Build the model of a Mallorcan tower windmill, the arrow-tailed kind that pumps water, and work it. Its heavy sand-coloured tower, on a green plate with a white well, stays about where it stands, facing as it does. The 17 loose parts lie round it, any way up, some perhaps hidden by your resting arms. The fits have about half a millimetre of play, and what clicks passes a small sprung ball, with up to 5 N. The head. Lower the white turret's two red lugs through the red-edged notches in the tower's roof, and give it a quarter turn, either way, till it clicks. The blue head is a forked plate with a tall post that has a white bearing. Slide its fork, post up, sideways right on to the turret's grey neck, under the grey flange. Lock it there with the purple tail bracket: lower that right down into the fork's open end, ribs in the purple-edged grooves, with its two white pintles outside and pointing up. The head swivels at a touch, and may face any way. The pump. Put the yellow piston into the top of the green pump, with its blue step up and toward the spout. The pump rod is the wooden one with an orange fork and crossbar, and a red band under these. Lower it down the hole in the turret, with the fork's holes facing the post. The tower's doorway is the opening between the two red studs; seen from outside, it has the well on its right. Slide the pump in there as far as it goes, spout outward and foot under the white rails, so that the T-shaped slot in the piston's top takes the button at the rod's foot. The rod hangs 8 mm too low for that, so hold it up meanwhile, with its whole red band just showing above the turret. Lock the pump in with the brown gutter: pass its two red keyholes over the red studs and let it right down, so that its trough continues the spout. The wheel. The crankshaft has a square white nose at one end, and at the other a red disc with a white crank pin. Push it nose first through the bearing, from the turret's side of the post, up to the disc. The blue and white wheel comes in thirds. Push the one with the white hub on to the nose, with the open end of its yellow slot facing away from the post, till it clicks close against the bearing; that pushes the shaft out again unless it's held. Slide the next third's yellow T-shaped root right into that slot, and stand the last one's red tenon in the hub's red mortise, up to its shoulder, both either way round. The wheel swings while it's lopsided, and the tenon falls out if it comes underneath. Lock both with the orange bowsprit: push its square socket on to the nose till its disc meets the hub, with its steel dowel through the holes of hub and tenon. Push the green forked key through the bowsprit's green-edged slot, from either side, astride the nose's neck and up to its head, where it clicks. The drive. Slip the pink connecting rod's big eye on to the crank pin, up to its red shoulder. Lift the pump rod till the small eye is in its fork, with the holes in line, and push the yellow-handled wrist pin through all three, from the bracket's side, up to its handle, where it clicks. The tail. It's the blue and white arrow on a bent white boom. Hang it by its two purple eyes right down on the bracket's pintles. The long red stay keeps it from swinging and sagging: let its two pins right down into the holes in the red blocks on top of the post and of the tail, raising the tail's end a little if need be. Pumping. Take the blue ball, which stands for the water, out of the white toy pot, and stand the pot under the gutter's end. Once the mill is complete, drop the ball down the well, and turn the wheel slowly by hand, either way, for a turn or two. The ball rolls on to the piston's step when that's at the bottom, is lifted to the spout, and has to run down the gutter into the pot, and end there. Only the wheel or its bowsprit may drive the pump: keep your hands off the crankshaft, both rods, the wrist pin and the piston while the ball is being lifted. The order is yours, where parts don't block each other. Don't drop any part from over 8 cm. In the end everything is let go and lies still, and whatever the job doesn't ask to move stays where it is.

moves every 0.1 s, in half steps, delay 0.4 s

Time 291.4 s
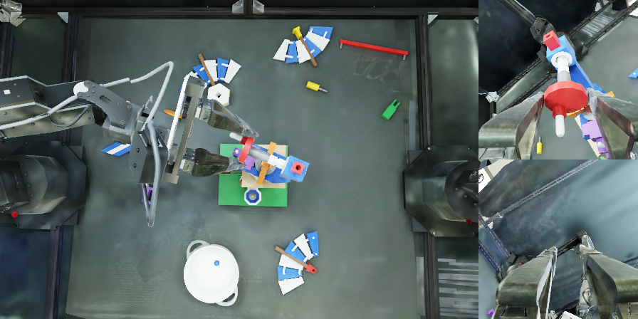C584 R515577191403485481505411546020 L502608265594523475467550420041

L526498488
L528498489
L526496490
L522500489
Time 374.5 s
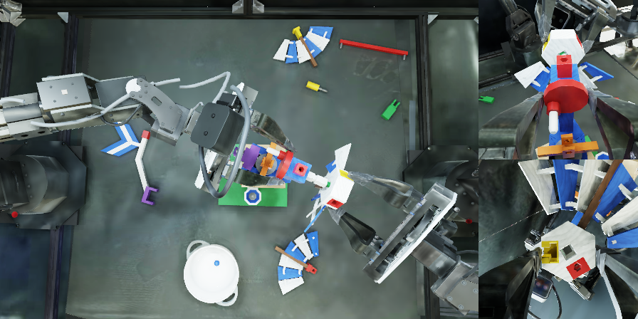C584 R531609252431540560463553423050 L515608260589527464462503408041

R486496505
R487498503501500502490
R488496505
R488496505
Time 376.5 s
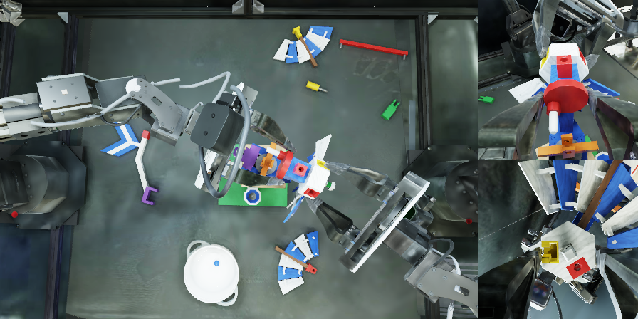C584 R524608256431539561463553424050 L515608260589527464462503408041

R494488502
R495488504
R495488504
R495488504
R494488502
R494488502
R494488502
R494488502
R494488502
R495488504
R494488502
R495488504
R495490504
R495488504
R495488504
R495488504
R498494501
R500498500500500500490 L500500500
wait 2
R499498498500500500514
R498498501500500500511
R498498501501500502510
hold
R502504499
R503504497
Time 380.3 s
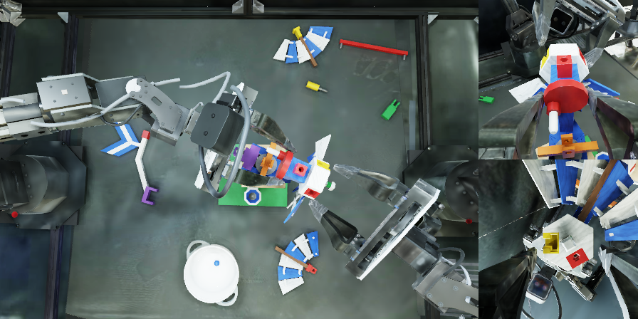C584 R526607254432538562462554425060 L515608260589527464462503408041

R509494495
R508494493
R508492493
R509492495
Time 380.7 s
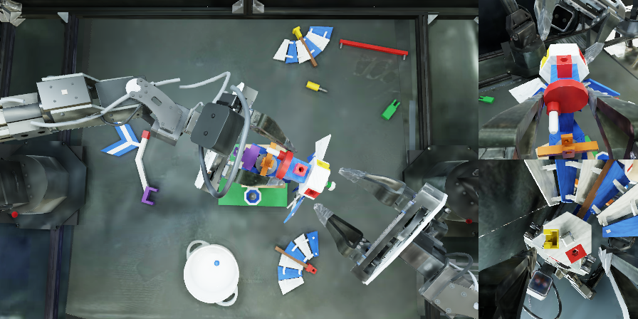C584 R528606252431538562462554425060 L515608260589527464462503408041

R508492493
R508492493
R508490493
R508490493
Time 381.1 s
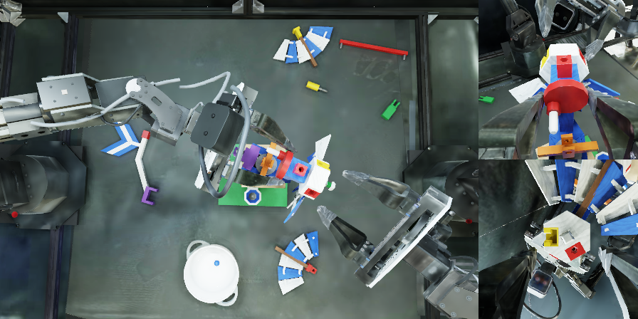C584 R529606251432538562462554425060 L515608260589527464462503408041

R508490493
R505490496
R503492497
R502492499
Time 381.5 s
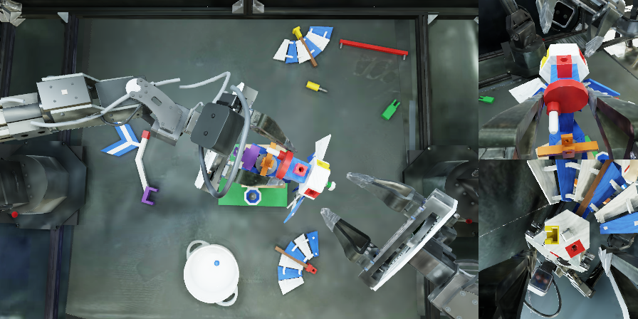C584 R530605251432538562462554425060 L515608260589527464462503408041

R502494499
R502494499
R500496497
hold
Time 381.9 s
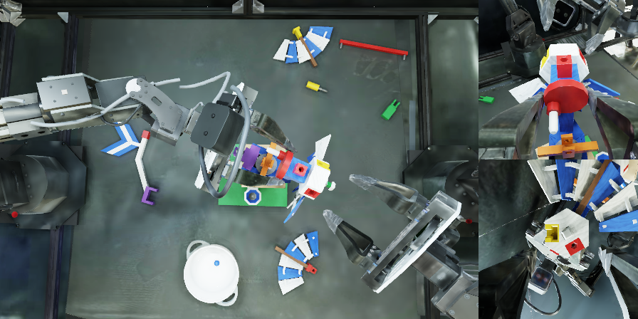C584 R531605250432538562462554425060 L515608260589527464462503408041

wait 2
L500500500500500500515
L498500501500500500515
L500500500500500500513
L499508514
L499512520
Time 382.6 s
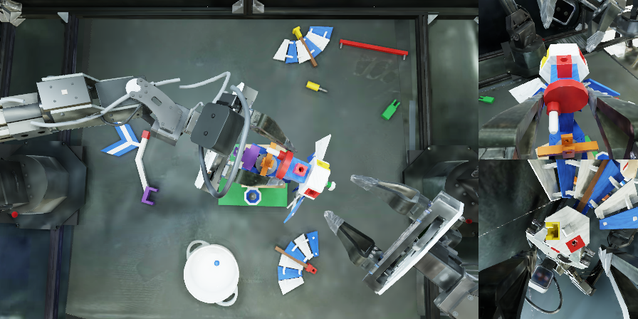C584 R531604250431538562462554425060 L515608260589527464462503408042

L499508517
L499508517
L487504519
L476500518
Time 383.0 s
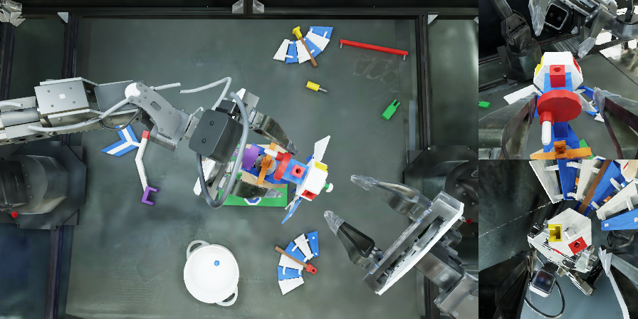C584 R531604250431538562462554425060 L515607257589526462460503408055

L475502514
L475502511
L475504508
L475504508
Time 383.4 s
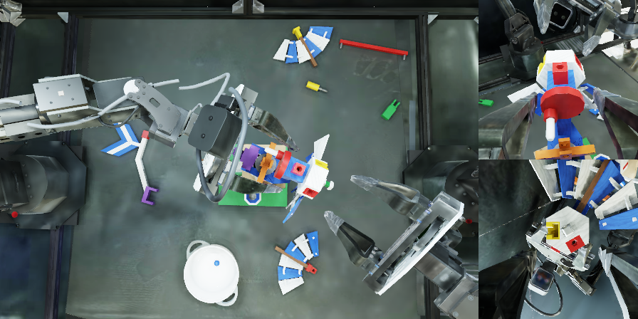C584 R531604250431538562462554425060 L514607259589526463461504408055

L478504508
L480504507
L480504504
L480506504
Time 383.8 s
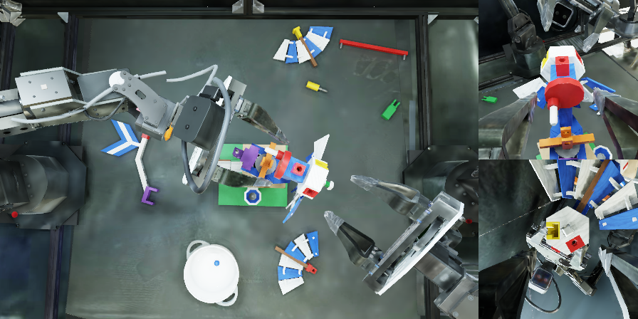C584 R531604250431538562462554425060 L510605261590526464461504408055

L483506504
L490508504
L494508502
L494510500
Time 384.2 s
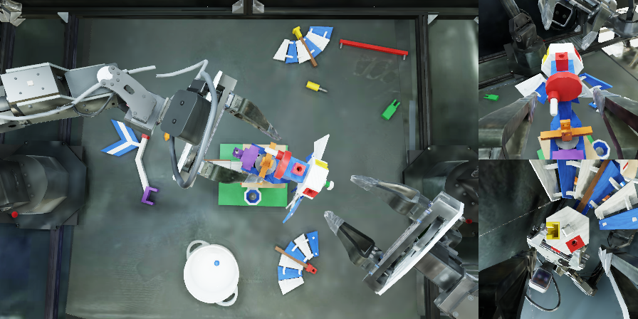C584 R531604250431538562462554425060 L507604262590526464461504408055

L496510501
L496510501
L497508503
L497506500
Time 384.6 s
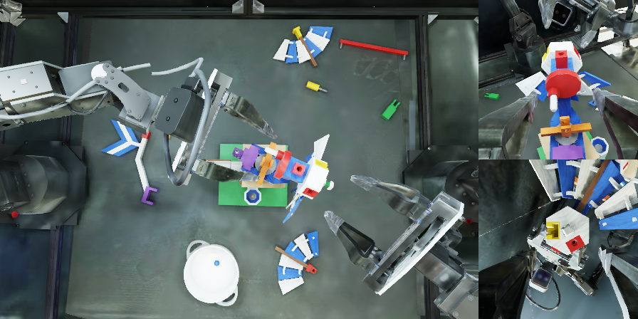C584 R531604250431538562462554425060 L507604262590526464461504408055

hold
hold
hold
hold
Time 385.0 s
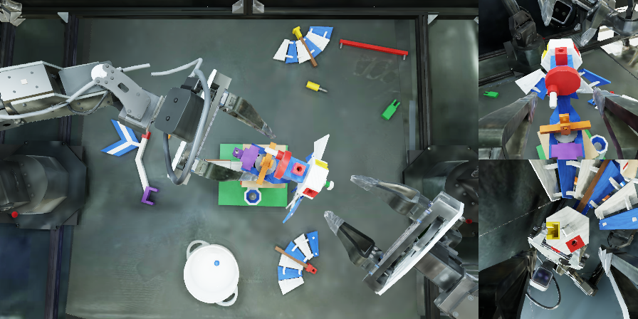C584 R531604250431538562462554425060 L506605263589526464462503408055

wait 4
R500500500499500498468
R500500500499500498468
R500498500498500501480
hold
hold
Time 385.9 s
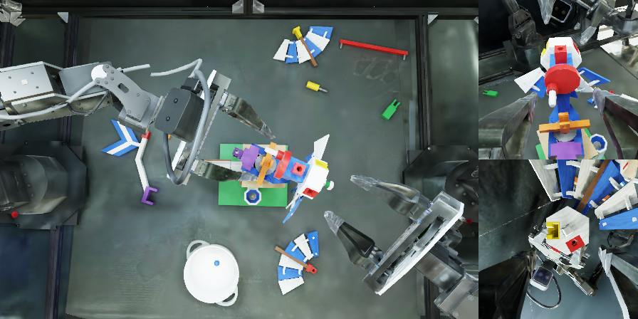C584 R531604250431538562462554424053 L506605263589527464461503408055

hold
hold
hold
hold
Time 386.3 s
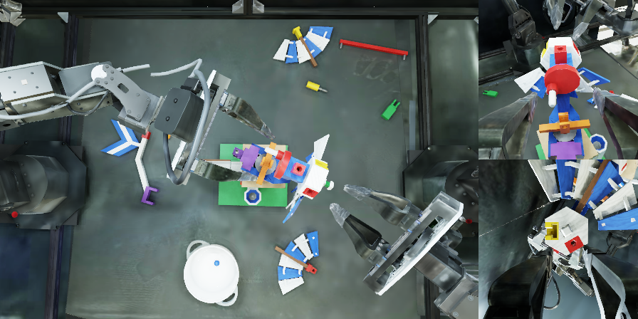C584 R531604250431539561463553424028 L506605263589527464461503408055

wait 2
R517518522490508495500
R551552556473522487500
R568568568466528485500
R549552545478518490500
R523530514492506494500
R506516500
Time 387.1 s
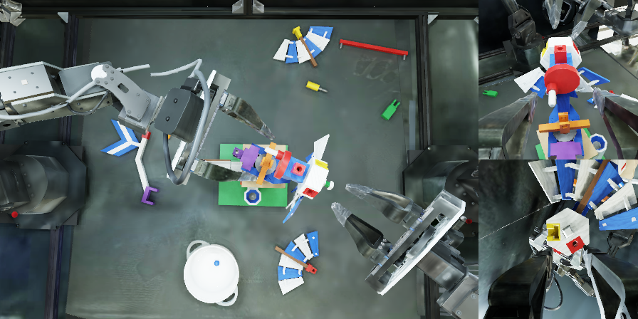C584 R534607253435544561460549422028 L506606263589527464461503408055

R503512500
R503510500
R503512500
R503508500
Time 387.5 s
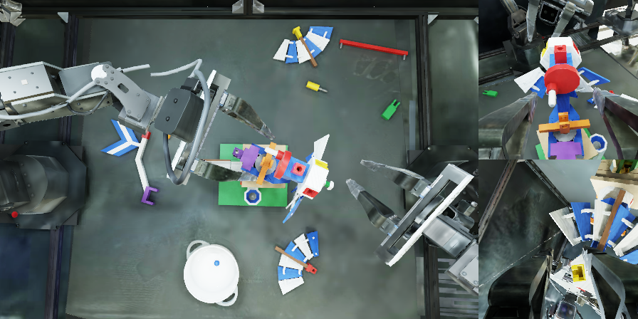C584 R539612259441552562455542421028 L506606263589527464461503408055

R502506499
R500504500
hold
R502504506499504496500
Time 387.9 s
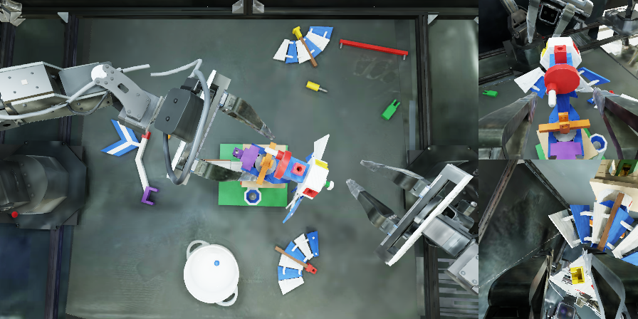C584 R540613259442553562455543421028 L506606263589527464461503408055

R510506523495510491500
R519508547488520486500
R531508566480528483500
R542504572470532481500
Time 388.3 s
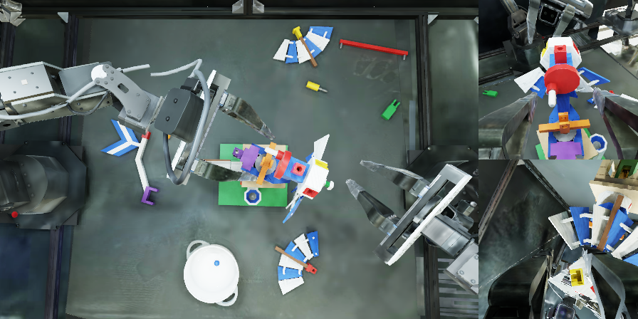C584 R540613259442553562456543421028 L506606263589527464461503408055

R548502570464534483500
R549498563461532489500
R546492553461528494500
R538486541462524502500
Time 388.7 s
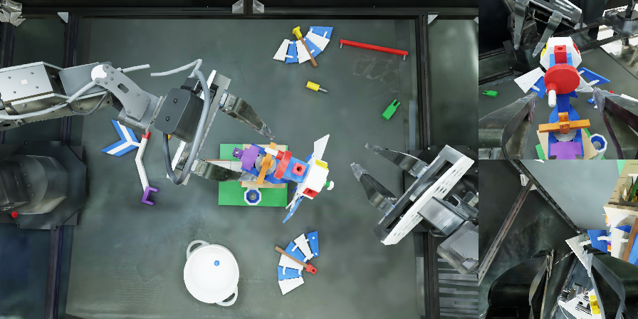C584 R545617269459566563450542424028 L506606263589527464461503408055

R531482529467520505500
R520480520475514508500
R509482511484508509500
R501484502491504508500
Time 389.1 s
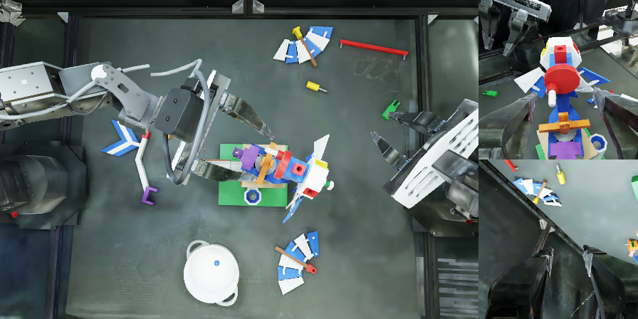C584 R555618279477582553439530427028 L506606263589527464461503408055

R496486498497502505500
R494488500
R494488500
R494490500
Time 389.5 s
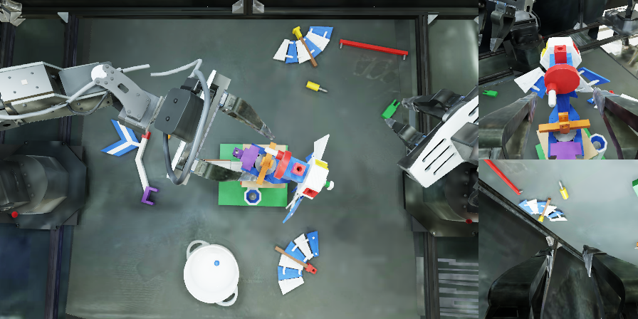C584 R558617282478587545434521428028 L506606263589527464461503408055

R494490500
R496492498
R496494498
hold
hold
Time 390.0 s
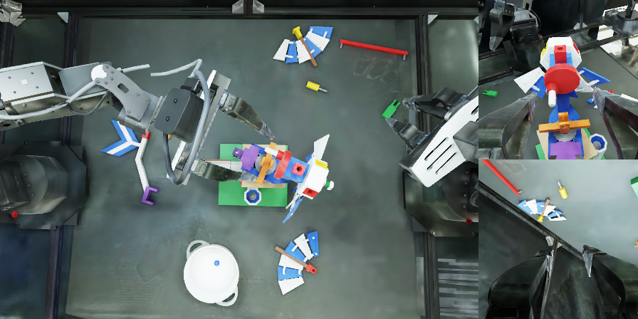C584 R558616282478587544433519428028 L506606263589527464461503408055

hold
hold
hold
R497502503499500498500
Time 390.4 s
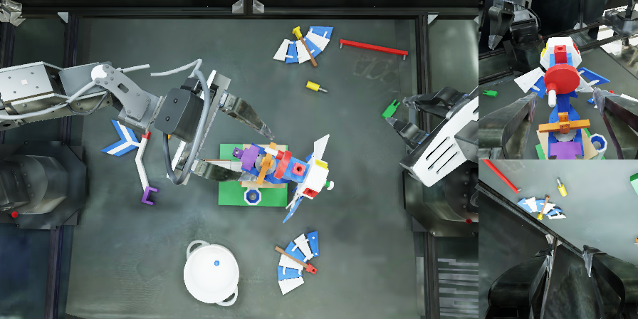C584 R558615282477587544433518428028 L506606263589527464461503408055

R487510509495502497500
R470522521491506492500
R458536540487512488500
R447550554481516485500
R441564570476520484500
R443578587473522487500
R448592601470524489500
R458604613469528492500
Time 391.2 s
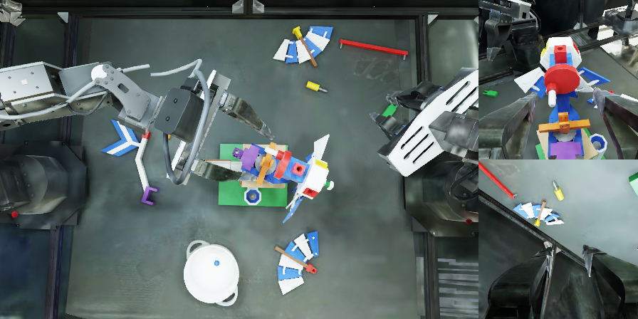C584 R550621287485591538430517431028 L506606263589527464461503408055

R472610617470530497500
R485612614472528498500
R498606605474526501500
R507592590479524503500
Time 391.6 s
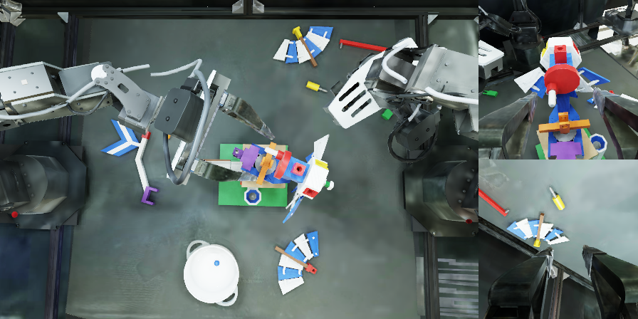C584 R542634300496597525423513437028 L506606263589527464461503408055

R509572572484520503500
R508544546490514504500
R506516522497506503500
R502498509
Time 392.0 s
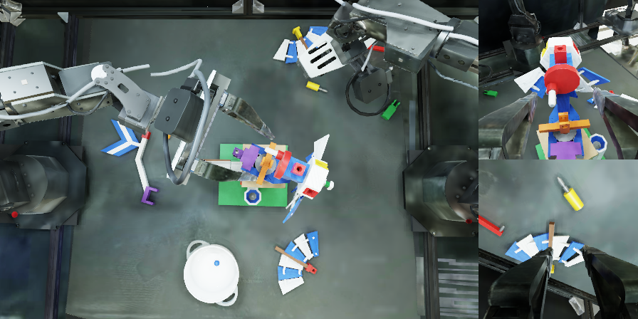C584 R539655319501600508414505449028 L506606263589527464461503408055

R503492503
R501492502
R501492502
R501492502
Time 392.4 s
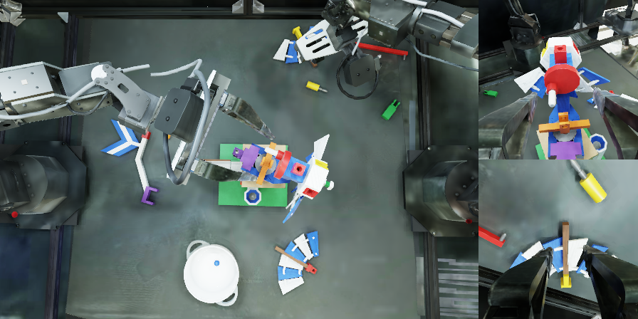C584 R540663326501600502410502455028 L506606263589527464461503408055

R503492503
R503492503
R501492502
R501492502
R501492502
R500494500
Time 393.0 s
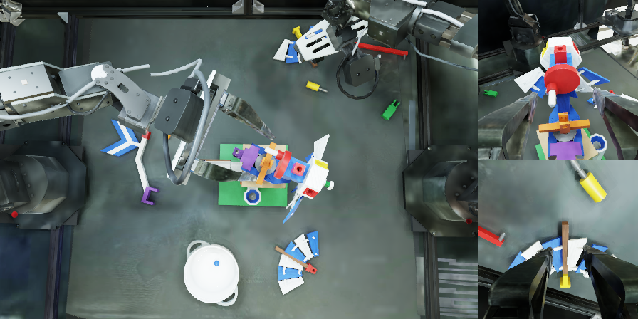C584 R540664326501600502411501455028 L506606263589527464461503408055

hold
hold
hold
hold
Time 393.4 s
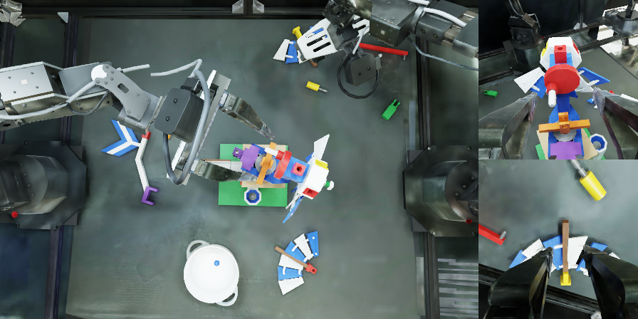C584 R540663327500600502411501455028 L506606263589527464461503408055

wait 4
R500512500
R500520500
R502528499
R502532499
R503536497
R505538496
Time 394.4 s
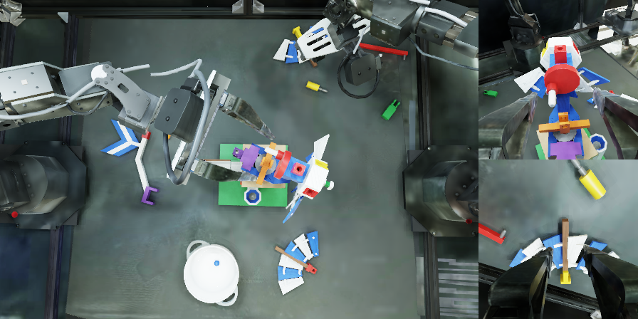C584 R540663327499600503411501455028 L506606263589527464461503408055

R505536496
R505534496
R505532496
R505530496
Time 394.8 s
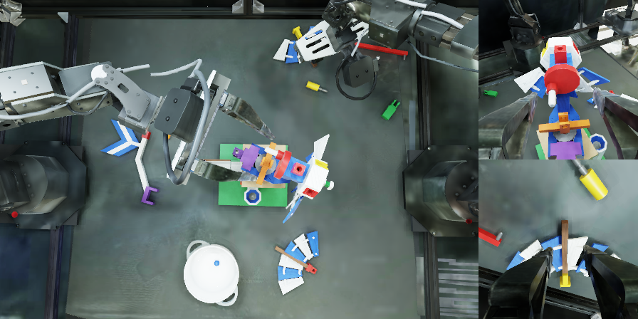C584 R540665327499600504411500455028 L506606263589527464461503408055

R503530497
R503530497
R505528496
R506528495
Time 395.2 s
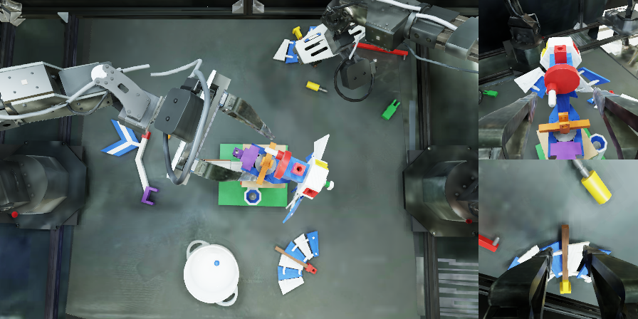C584 R539668327498600504411500455028 L506606263589527464461503408055

R506528495
R505526496
R503526495
R506528495
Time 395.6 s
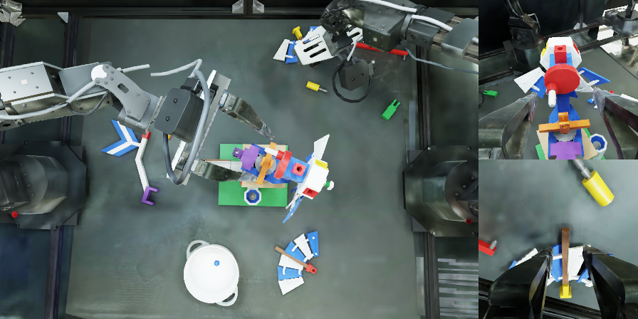C584 R539670327498600504411500455028 L506606263589527464461503408055

R505526496
R505526496
R505526496
R505526496
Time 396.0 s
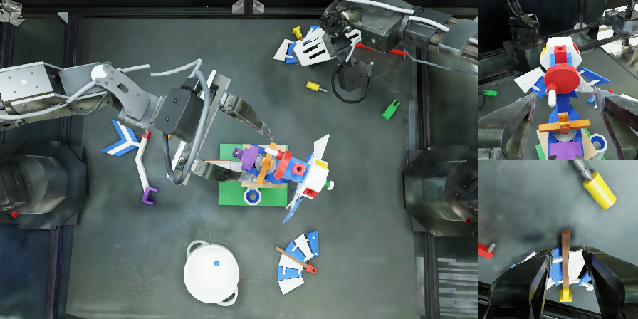C584 R539671327498600504411500455028 L506606263589527464461503408055

R506526495
R506522495
R505520496
R506518495
